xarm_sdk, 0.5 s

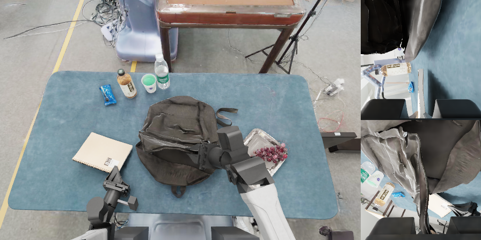R 357 -38 257, 36 48 -80, -93 16 -32, 10. L 332 267 57, 92 -26 -29, -28 10 -96, 6. Camera 200 -17 885, 39 1 -92, -1 -100 -1
right.set_servo_cartesian([357.0, -37.7, 256.9, -157.9, 30.7, -88.1])
right.set_gripper_position(117)
left.set_servo_cartesian([331.6, 267.4, 57.1, -107.1, 1.3, -105.9])
left.set_gripper_position(68)

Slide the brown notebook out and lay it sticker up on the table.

right.set_servo_cartesian([357.0, -37.7, 257.0, -158.0, 30.6, -88.1])
right.set_gripper_position(0)
left.set_servo_cartesian([329.4, 264.5, 49.8, -107.9, 0.5, -106.9])
left.set_gripper_position(0)
